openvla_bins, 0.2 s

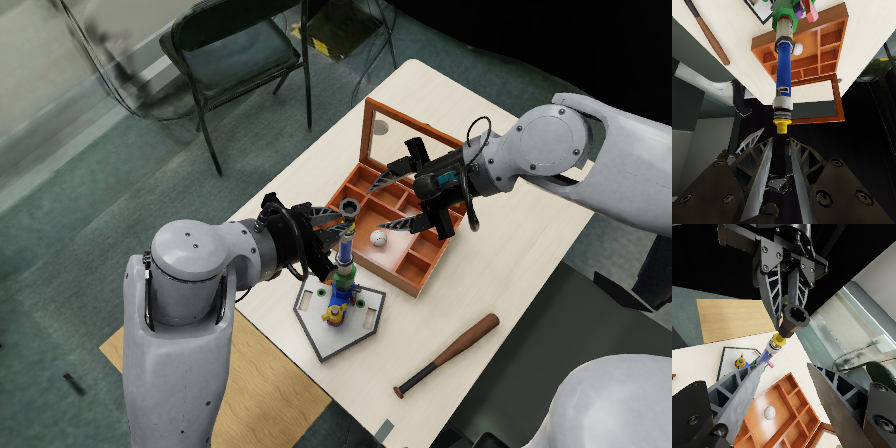R 62 -24 680, -77 28 57, -32 -95 4, 48. L 12 -9 660, 70 -22 68, -60 -69 39, 19. Camera 902, 0 -47 -88

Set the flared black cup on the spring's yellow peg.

128 128 128 128 128 128 158 128 129 129 128 128 128 0
